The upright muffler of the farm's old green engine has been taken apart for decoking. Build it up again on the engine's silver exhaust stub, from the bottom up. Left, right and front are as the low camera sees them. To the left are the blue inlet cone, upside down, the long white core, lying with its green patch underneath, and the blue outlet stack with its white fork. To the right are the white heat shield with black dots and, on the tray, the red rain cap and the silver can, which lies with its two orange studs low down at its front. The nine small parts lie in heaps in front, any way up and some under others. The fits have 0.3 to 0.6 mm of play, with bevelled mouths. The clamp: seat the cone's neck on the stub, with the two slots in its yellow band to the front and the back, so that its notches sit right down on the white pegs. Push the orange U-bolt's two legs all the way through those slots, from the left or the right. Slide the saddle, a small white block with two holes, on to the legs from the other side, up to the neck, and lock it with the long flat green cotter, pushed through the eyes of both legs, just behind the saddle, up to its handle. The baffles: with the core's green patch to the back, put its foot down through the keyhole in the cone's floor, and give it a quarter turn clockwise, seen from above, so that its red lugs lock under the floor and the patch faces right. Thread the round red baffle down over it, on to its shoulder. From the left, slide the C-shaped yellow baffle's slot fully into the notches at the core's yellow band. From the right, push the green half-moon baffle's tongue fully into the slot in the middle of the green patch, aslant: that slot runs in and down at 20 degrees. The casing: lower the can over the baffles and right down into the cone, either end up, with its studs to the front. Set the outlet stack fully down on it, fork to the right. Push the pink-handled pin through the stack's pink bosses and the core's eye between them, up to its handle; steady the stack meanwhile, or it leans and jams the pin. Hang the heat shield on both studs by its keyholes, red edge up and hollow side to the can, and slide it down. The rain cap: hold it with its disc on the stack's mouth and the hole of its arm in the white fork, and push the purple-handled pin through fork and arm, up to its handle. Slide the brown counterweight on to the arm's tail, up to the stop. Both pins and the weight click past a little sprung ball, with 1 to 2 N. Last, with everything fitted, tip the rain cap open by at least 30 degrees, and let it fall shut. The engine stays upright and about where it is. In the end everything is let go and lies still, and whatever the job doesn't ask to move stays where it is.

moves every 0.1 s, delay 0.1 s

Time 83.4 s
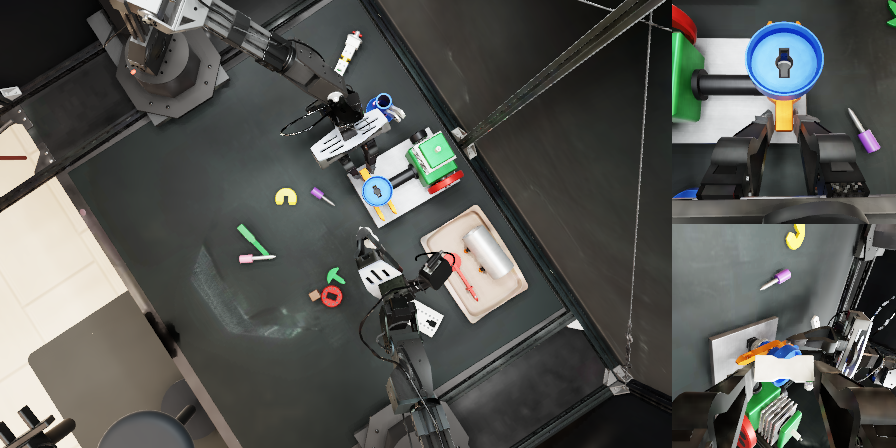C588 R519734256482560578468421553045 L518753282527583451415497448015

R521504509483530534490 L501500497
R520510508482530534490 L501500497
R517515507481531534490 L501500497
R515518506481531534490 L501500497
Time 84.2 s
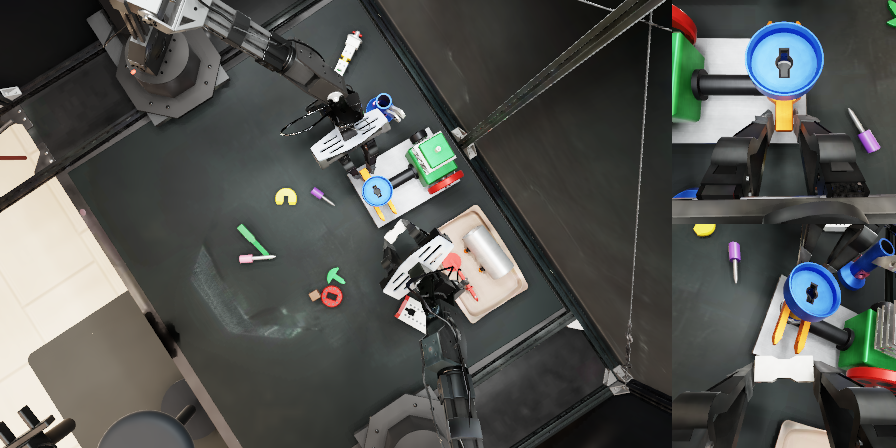C588 R533749256479579558573473563045 L518753282527583451415497448015

R504521500485519521490 L501500497
R502513501490512513490 L501500497
R500505502495506507490 L501500497
R499500503499502503490 L501500497
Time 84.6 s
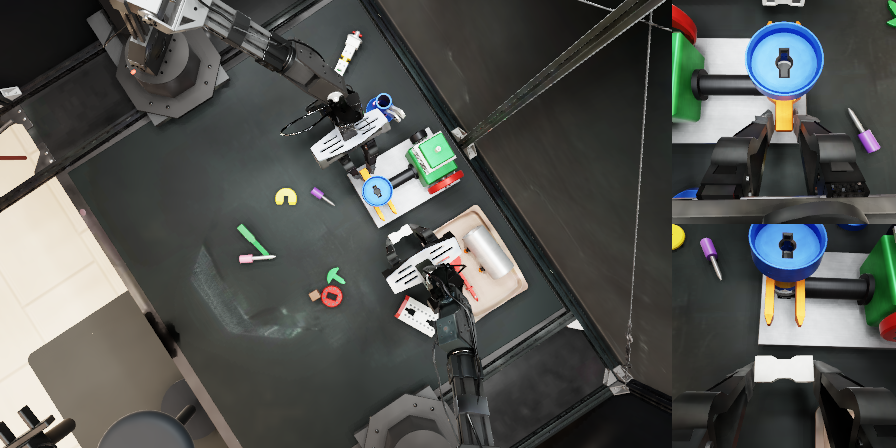C588 R535757255474583550587497550045 L518753282527583451415497448015

R499497504 L501500497
R499497504 L501500497
R499497503 L501500497
R499497503 L501500497
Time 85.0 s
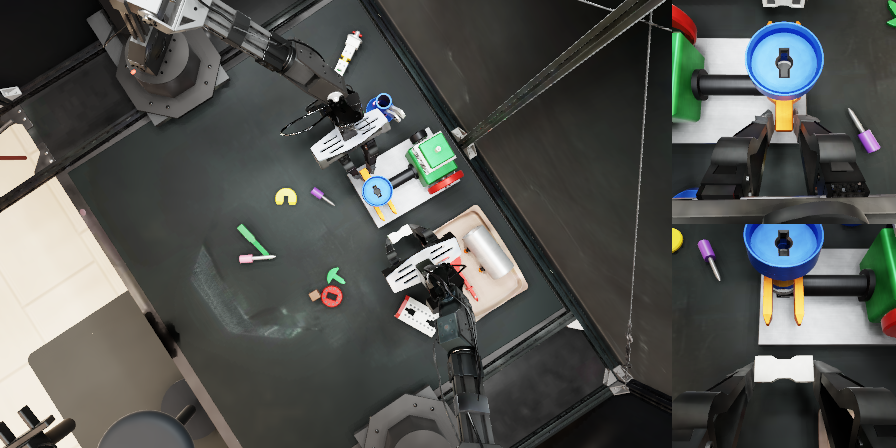C588 R534756255474582550587498549045 L518753282527583451415497448015

R499498502 L501500497
R499498502 L501500497
L501500497
L501500497
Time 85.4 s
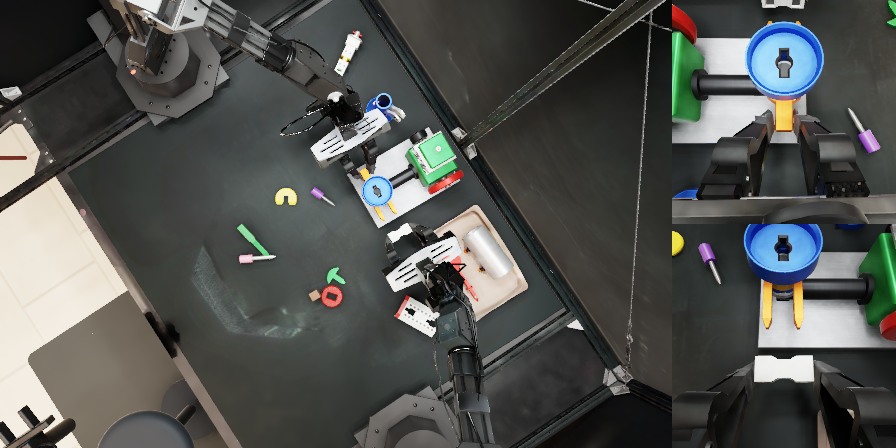C588 R534756256473582551587498549045 L518753282527583451415497448015

L501500497
L501500497
L501500497
R497499503 L501500497
R495499506499500501490 L501500497
R495498505 L501500497
R493499504 L501500497
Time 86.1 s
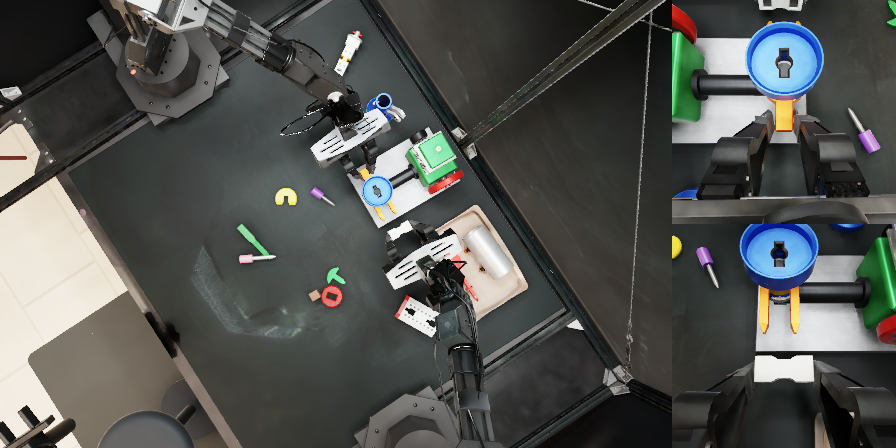C588 R534755257473582551587498549045 L518753282527583451415497448015

R493499505 L501500497
R492499505 L501500497
R493500505 L501500497
R492500506 L501500497
